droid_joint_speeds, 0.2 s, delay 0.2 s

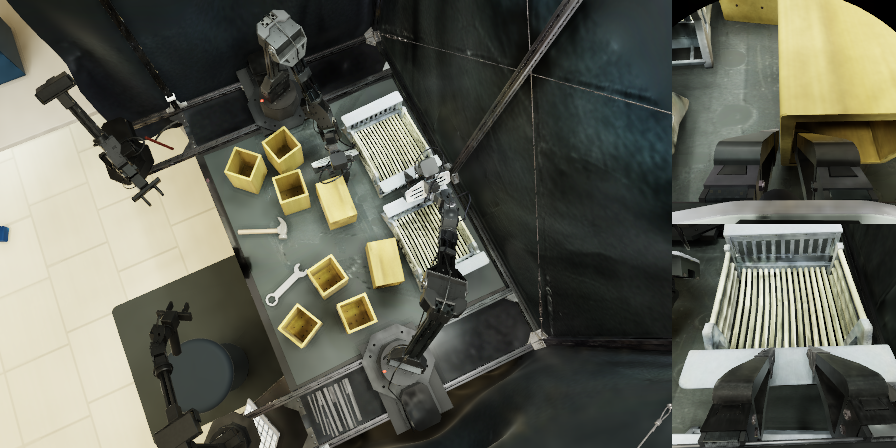R joints -41 27 7 79 35 -105, 281 41 100, -3 84 -54, 100 4 1, 30. L joints 23 4 58 -129 31 154, 72 97 41, -8 -79 -61, -100 10 1, 7. Camera -143 -323 1426, 10 22 -97, 91 -41 0

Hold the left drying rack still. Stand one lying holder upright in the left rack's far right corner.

[0.01, -0.01, 0.00, -0.01, 0.00, 0.01, 0.44, -0.02, -0.25, -0.06, 0.54, -0.16, -0.62, 1.00]
